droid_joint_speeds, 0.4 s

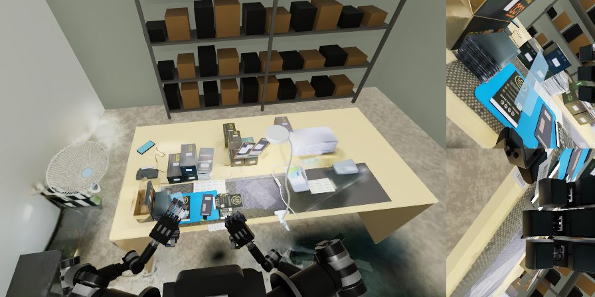R joints 106 -71 -136 -47 33 -63 -46, 427 -113 32, 66 -17 -73, -73 9 -68, 0, tips -110 -76 121, -87 -81 99, -55 -88 105, -34 -107 99. L joints -89 -33 -39 93 -52 58 -132, 437 216 127, 61 5 -79, 79 -3 61, 110, tips -109 44 143, -155 168 131, -131 190 130, -104 209 123. Camera -127 -38 1317, 68 -4 -73, -10 -99 -3

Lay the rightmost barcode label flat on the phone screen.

[0.01, 0.03, 0.04, -0.19, 0.02, 0.17, -0.06, 1.00, 0.000, 0.000, 0.000, 0.000, 0.000, 0.000, 0.000, 0.000, 0.000, 0.000, 0.000, 0.000, 0.00, 0.00, 0.00, 0.00, 0.00, 0.00, 0.00, 0.04, 0.000, 0.000, 0.000, 0.000, 0.000, 0.000, 0.000, 0.000, 0.000, 0.000, 0.000, 0.000]
